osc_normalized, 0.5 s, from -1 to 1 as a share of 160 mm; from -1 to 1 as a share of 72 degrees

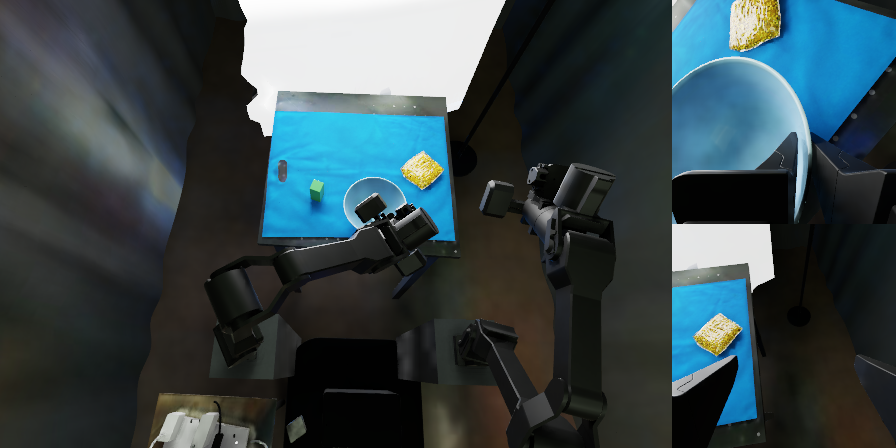R 283 -311 231, 73 -13 -68, -17 -99 0, 86. L 265 -80 73, 58 -24 -78, -71 -62 -33, 6. Camera -47 57 878, 37 0 -93, 3 -100 1

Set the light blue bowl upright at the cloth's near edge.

[0.000, 0.000, 0.000, 0.000, 0.000, 0.000, -1.00, 0.007, 0.002, -0.051, 0.000, 0.000, 0.000, 1.00]
